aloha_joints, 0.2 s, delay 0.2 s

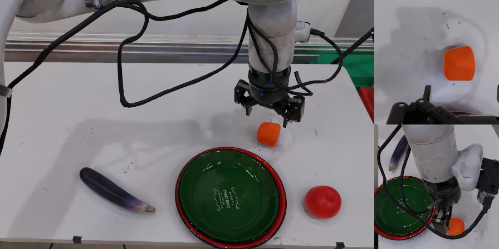R joints -140 -88 -18 -68 -65 -81 59, 611 -141 113, 22 -11 -97, -3 -99 10, 85. Camera 141 -191 627, 55 31 -77, 48 -88 -1
[-2.448, -1.541, -0.323, -1.183, -1.138, -1.412, 1.021, 0.96]

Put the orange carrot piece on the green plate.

[-2.469, -1.655, -0.376, -1.126, -1.191, -1.419, 1.065, 0.98]
